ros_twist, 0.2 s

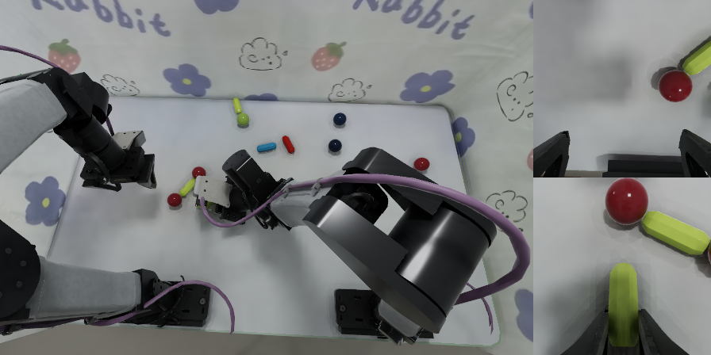R 212 152 16, 0 76 -65, 100 -4 -4, 18. L 230 308 102, -22 -3 -98, 10 -99 1, 74. Camera 79 3 606, 33 3 -94, 4 -100 -2

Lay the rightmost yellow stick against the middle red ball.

right_twist: {linear: {x: 0.000, y: 0.014, z: -0.027}, angular: {x: 0.02, y: -0.02, z: -0.01}}
right_gripper: {position: 0.003}
left_twist: {linear: {x: 0.000, y: 0.000, z: 0.000}, angular: {x: 0.00, y: 0.00, z: 0.00}}
left_gripper: {position: 0.073}
